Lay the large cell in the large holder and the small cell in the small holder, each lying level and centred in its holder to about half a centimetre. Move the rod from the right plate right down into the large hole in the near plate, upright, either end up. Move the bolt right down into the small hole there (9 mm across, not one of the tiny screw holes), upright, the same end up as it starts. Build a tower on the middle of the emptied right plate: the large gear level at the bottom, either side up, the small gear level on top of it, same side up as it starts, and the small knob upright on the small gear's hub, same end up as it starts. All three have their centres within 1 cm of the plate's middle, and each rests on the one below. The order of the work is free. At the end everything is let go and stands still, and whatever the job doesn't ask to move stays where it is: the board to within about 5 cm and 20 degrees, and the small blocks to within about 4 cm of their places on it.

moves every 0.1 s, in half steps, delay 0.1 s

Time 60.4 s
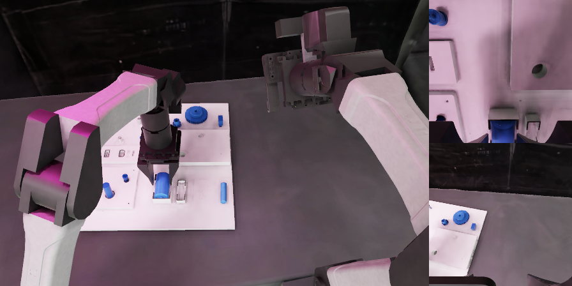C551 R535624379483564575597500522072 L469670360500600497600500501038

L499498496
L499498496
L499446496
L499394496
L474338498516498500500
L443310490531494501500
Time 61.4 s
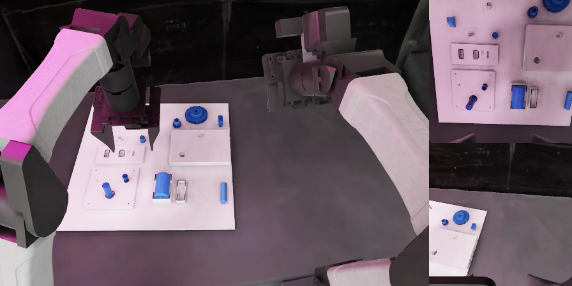C551 R535624379483564575597500522072 L453629359499597523600500508075

R479500483486504499460 L347408479567488514500
R459502465470510497460 L351442495569490515500
R431532444451514496472 L374476509569494513500
R421566427438522493493 L393490524569498513500
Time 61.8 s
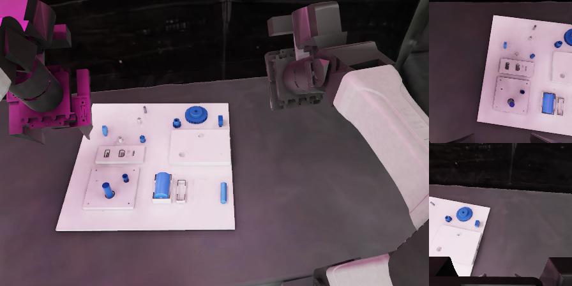C551 R531624377483569571597501523029 L430621351490589545598502517074

R422616405422530489510 L426494534559502510500
R423640395416534488500 L447492539551504508500
R431646401423536487500 L471486542544506506500
R437642413433534488500 L484488533534506504500
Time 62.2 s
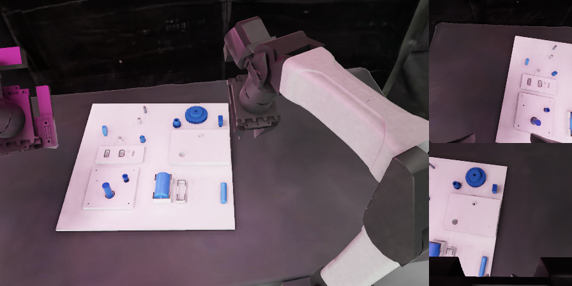C551 R515640365491590542599503515029 L416626350484577562598503522074

R450628434450530492500 L494482525526506502500
R459620447460524494500 L499480520520504501500
R471590466475518500500 L501478513516504500500
R471568485487512503500 L502480509514504501500
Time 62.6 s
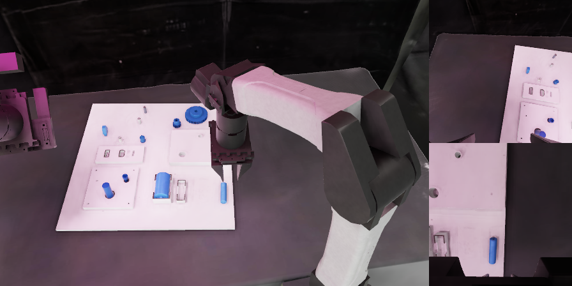C551 R508662353502599513600498502029 L415627353484571568598502520074

R476542496497508505500 L503480505512502501500
R479530501501504506500 L503482503510502500500
R485520501 L504482501510502500500
R489516502 L504482501508502500500
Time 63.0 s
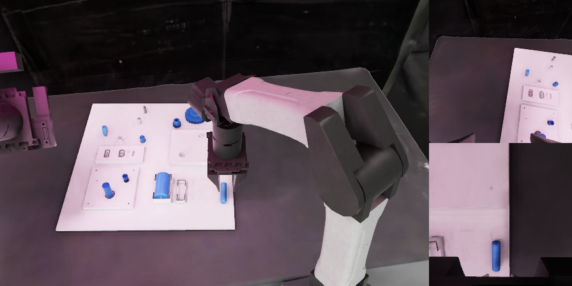C551 R506666353502599512600499499029 L414627354484570569598502520074

R490512500 L504484501508502500500
R492510500 L501490502
R493510496 L501496502
R493510496
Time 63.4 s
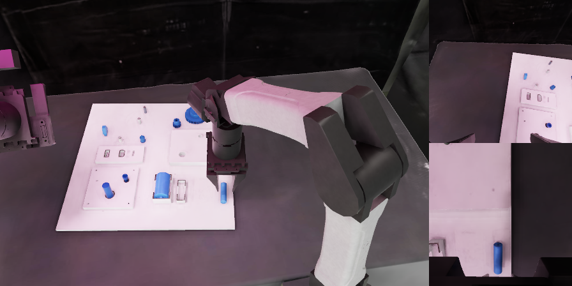C551 R506667354501599513600500499029 L415624354485567572598501519074

R495510497
R497508497
R499504498
hold
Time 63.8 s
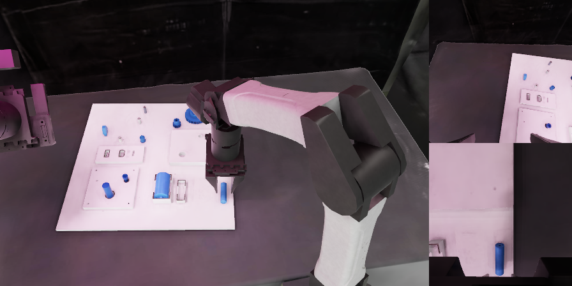C551 R505668353500599512600500498029 L415624354485567573598501519074

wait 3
R501510504
R500518508
R502522511
R503520511
R503516511
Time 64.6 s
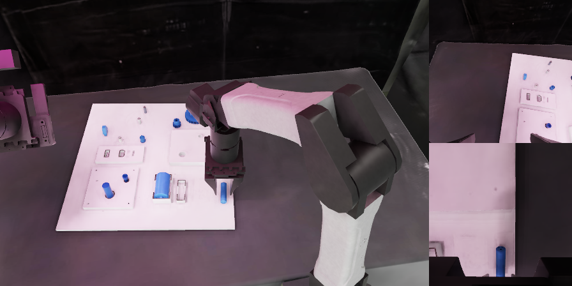C551 R505671353501599512600500498029 L415625354485567572598501519074

R502516509
R502518509
R504518507
R504512507
